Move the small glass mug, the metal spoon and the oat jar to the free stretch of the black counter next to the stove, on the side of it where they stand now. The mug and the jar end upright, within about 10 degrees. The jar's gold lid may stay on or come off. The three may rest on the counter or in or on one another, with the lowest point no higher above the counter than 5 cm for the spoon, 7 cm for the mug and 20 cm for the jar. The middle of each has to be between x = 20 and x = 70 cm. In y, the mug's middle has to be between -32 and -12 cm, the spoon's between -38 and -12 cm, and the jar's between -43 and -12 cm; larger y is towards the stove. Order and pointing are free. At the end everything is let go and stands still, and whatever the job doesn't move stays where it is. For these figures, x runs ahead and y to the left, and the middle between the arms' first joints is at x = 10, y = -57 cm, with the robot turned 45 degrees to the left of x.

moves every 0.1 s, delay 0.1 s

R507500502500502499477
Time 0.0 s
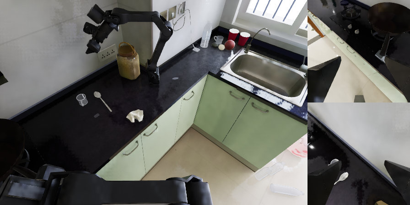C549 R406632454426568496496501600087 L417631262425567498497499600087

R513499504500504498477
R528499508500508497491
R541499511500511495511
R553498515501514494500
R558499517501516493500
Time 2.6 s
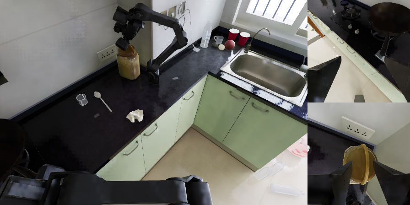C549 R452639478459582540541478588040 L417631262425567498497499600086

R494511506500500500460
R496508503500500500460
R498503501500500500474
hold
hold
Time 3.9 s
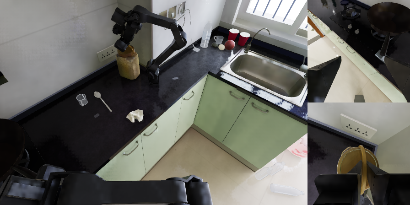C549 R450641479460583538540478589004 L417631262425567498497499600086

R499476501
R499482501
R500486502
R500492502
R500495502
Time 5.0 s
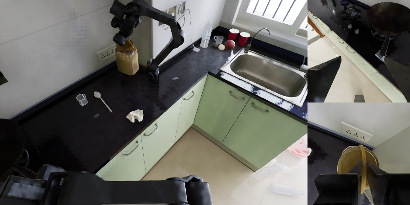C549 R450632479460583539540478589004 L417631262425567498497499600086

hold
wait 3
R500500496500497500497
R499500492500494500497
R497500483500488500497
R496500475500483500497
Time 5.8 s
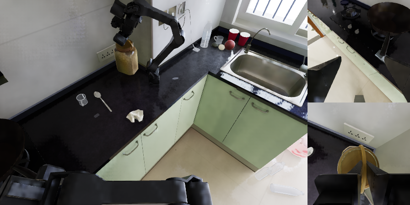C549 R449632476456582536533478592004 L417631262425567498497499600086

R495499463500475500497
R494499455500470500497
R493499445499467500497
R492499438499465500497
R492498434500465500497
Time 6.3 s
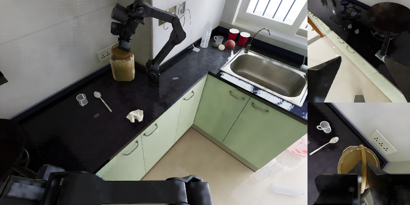C549 R447631453444583509483479596004 L417631262425567498497499600086

R492498432500466500497
R492498431499471500497
R491498431499475499497
R491499431498480498497
R492498431497484498497
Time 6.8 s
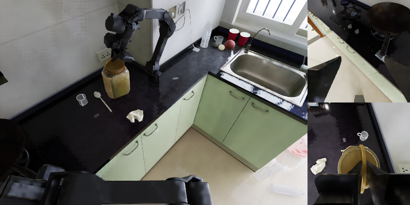C549 R442631419448583481440480577004 L417631262425567498497499600086

R492498432496489497497
R492497432495492497497
R492498432495495496497
R492498432495497495497
R492499435495497495497
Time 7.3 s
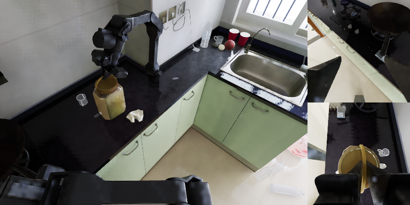C549 R438632385457585469429489570004 L417631262425567498497499600086

R492499437494497496497
R494503447496498497497
R495505456496498497497
R497509468497499498497
R497512478498499498497
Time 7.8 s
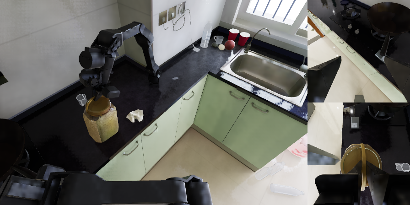C549 R435636360463585463426498568004 L417631262425567498497499600086

R499515488
R499515496
R500513500
R500511500
R501509501
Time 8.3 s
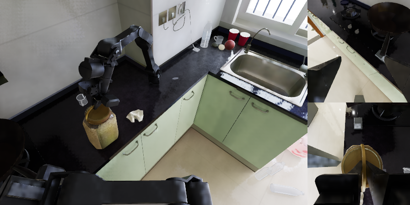C549 R435641356463584460426499567003 L417631262425567498497499600086

R501509501
R501508502
R501508502
R501508502
R500508502
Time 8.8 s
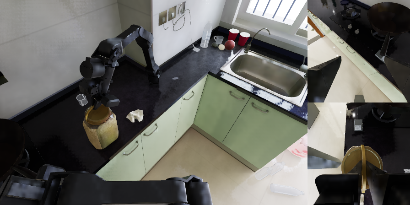C549 R435641356462583459426500567003 L417631262425567498497499600086

R501508502
R501507502
R501507502
R501507502
R501508502
R500507502
R501507502
R500508502
R501507502
R501507502502500499537
R501507502502500499537
R503503505502500499530
R505495505500500499509
R506486512500499499500
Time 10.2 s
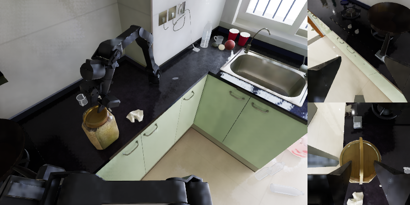C549 R436642358463584461426499568040 L417631262425567499497499600086

R505479517500498500500
R495480529502495499540
R485484538503493499540
R470494548503490498533
R462500553503487498511
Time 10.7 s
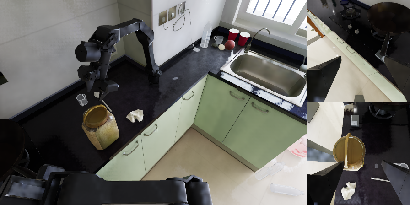C549 R430633373468586460421499561085 L417631262425567499497499600086

R460514552504487498500
R463521548504488498500
R467535542503489498500
R469544540503490498500
R472551537503490498500
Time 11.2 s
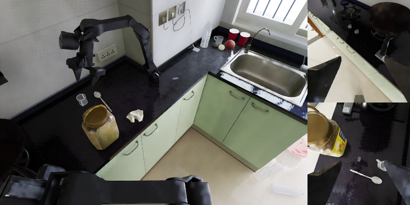C549 R411646397481589459410501544085 L417631262425567499497499600086

R471551536503491498500
R471553536503491498500
R472552536503491498500
R475547532502492499500
R478541528502493499500
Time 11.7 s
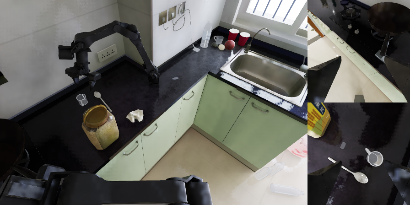C549 R399669414490591460405503531085 L417631262425567499497499600086

R485528519501495499500
R490518513501497500500
R496508505
R498502501
hold
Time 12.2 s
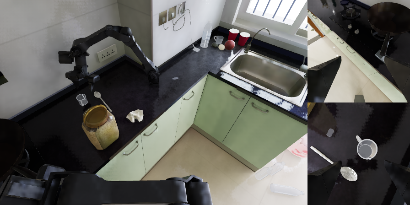C549 R393680421493591460403504526085 L417631262425567499497499600086

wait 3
R496502498
R493503496499500500500
R491509492498501500495
R490512490498501500495
R492518489499501500492
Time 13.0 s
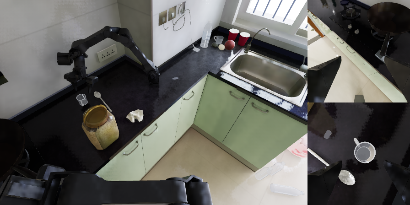C549 R390683418492591459404504526076 L417631262425567499497499600086

R495520489499500500493
R497521489499500500492
R498520491
R499515493500500499492
R499510495500500499495
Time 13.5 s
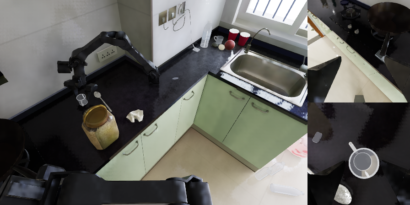C549 R388692413493590458404504526064 L417631262425567499497499600086

R500505498500500500492
R500502499500500500492
R501500499500500500495
R500500500501500500492
R501497500500500500492
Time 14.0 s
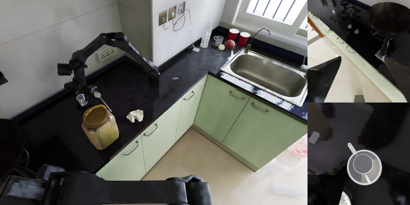C549 R388693413493590458404504526052 L417631262425567499497499600086

R500493500500500500492
R500486499500500500495
R501481500500500500495
R500484500500500500506
R500489499
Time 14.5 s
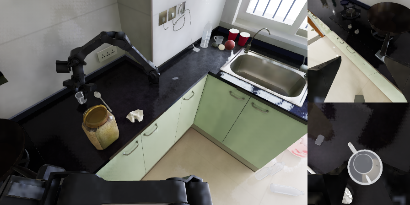C549 R388687413493591458404504526048 L417631262425567499497499600086

R500495500
hold
hold
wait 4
R496499495500503501500
R494500491500507500500
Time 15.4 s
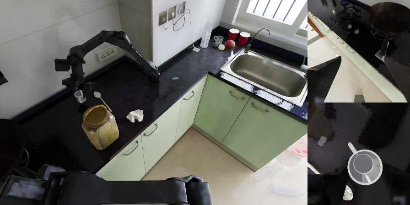C549 R388686413492591458404504527048 L417631262425567499497499600086

R486499480500515500500
R481499473500522500500
R475499464500528500500
R472498460500532500500
R473501461500532500500
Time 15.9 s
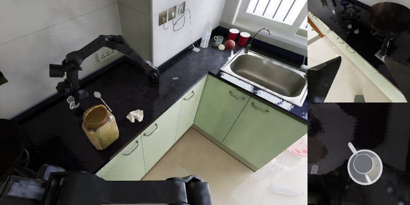C549 R378686398477591467422503562048 L417631262425567499497499600086

R474501463501530500500
R480506472501523500500
R485509479500517500500
R492513490500509500500
R497513496500503500500
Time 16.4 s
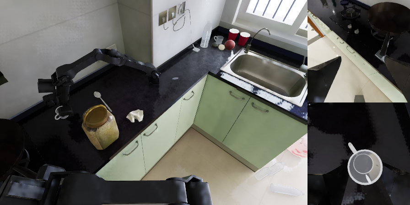C549 R370690385467592480449500586048 L417631262425567499497499600086

R499510500
R500508501
R500504500
hold
hold
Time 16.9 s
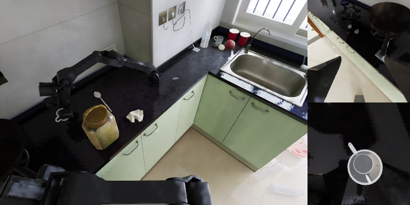C549 R370693385466592480449500586048 L417631262425567499497499600086

hold
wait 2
R501500500500500500538
R500499500500500500538
R502496501500500500527
R504490502500501500505
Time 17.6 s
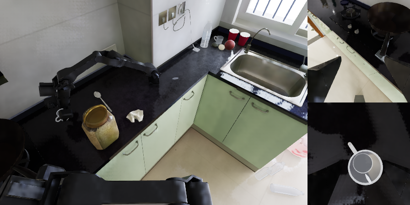C549 R370693385466592480449500586088 L417631262425567499497499600086

R509480505
R513473507
R521473511500507498492
R525476515499513496495
R533489519498523492492
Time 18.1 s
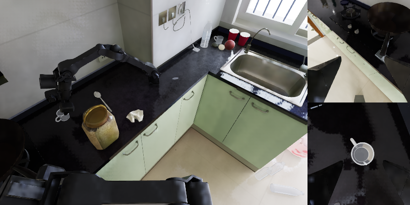C549 R378681389467593483457501590074 L417631262425567499497499600086

R537498523498529489492
R541506525498534487492
R542508525498536487492
R542509526498536488492
R542509526498537487492
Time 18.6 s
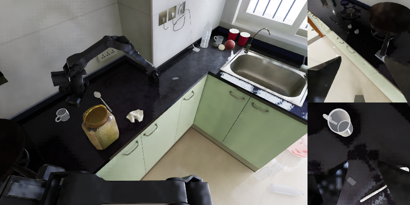C549 R398682401480598498514505599050 L417631262425567499497499600086

R542509526498537487496
R543508525497537487492
R539507522497533489506
R533506519498529490500
R523505513499520493500
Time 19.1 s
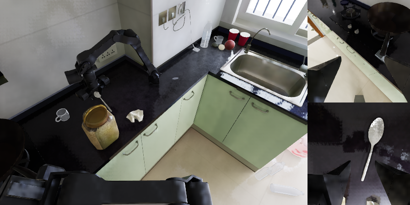C549 R418684413500600502567498574041 L417631262425567499497499600086

R516503508499514495500
R507501504499506498500
R502500502
hold
hold
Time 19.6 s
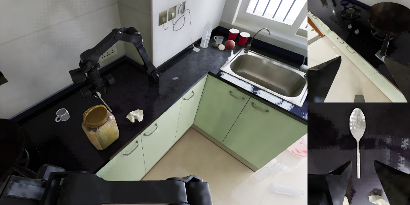C549 R421685415505600501576495565045 L417631262425567499497499600086

hold
R498504500
R495508501
R492517502501499500495
R491524502501499500495
R495526501500499500490
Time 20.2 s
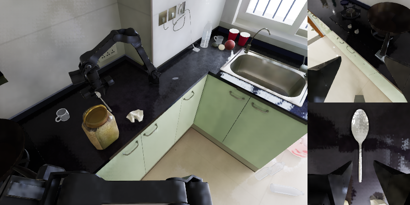C549 R419691415504600502575495566036 L417631262425567499497499600086

R497524501500500500490
R500517501500500500495
R500511501500500500490
R500505501500500500490
R500502500500499500490
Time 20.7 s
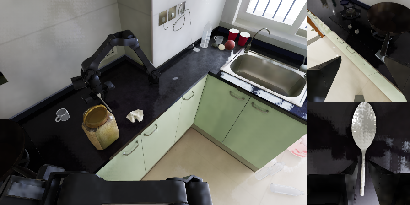C549 R418698416504600502575496566014 L417631262425567499497499600086

R501501500500499499495
R501501500500500500492
R501497500500500500496
R500494500
R500486500
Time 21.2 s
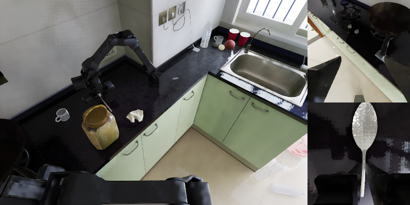C549 R418697416504600502575496567004 L417631262425567499497499600086

R499479500500501500505
R500477500
R500477499
R500483500
R500488500
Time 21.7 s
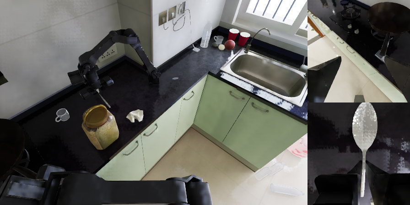C549 R418688416505600502575495566004 L417631262425567499497499600086

R500495500
hold
hold
hold
R496500496
R491500490499502501500
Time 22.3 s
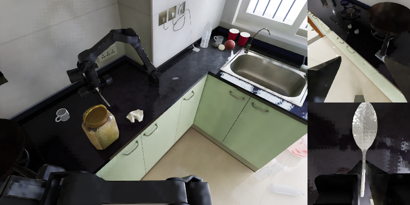C549 R417686415504600502575495566004 L417631262425567499497499600086

R481501479498505502500
R474502471497507503500
R469502461496509504500
R469503455495510504500
R474502448495511505500
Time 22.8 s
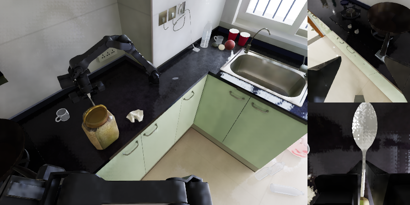C549 R406687402499600498582502558004 L417631262425567499497499600086

R481503446495511505500
R487505453496509504500
R491508460497507503500
R494512476498504502500
R497515486499502501500
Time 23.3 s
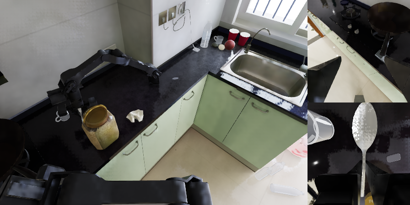C549 R399691379492599492589511544004 L417631262425567499497499600086

R499516495
R500515498
R501511500
R501508501
R500504500
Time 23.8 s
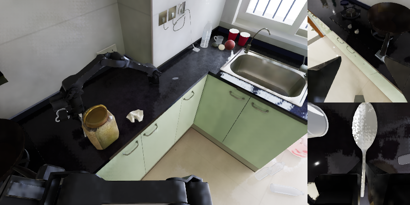C549 R399698377491599492590511543004 L417631262425567499497499600086

hold
hold
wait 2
R499499501500500500540
R500500500500500500540
R501496501500501500531
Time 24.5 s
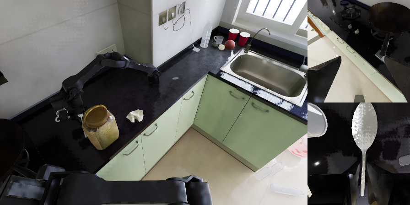C549 R398698377491599492590512543025 L417631262425567499497499600086

R502493502500500500509
R503484502
R504475503
R509467507
R513464511
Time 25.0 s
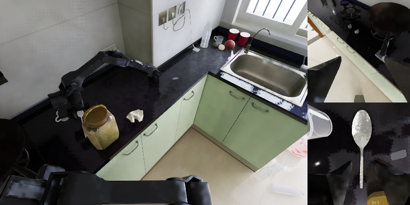C549 R400689378491599492590511542044 L417631262425567499497499600086

R517462514
R520462516
R520467516
R519471514
R513480509
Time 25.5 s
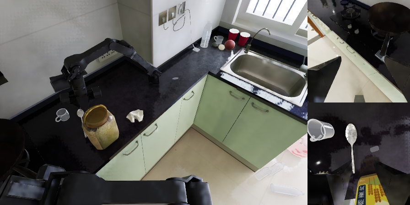C549 R409671385491599492590512542044 L417631262425567499497499600086

R509487506
R504494503
R502498501
hold
hold
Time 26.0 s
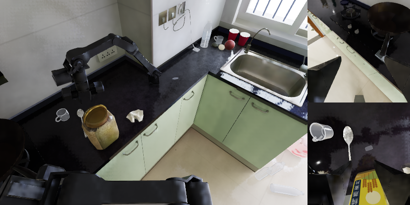C549 R411668387491599492590512542044 L417631262425567499497499600086

hold
hold
hold
hold
hold
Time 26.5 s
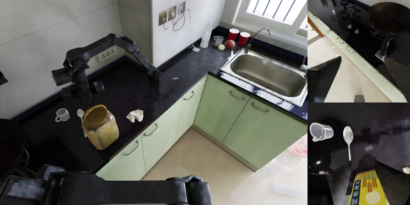C549 R411668387491599492590512542044 L417631262425567499497499600086

hold
hold
hold
hold
hold
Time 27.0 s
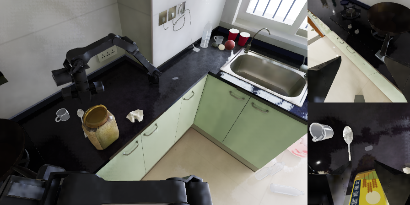C549 R411668387491599492590512542044 L417631262425567499497499600086

hold
hold
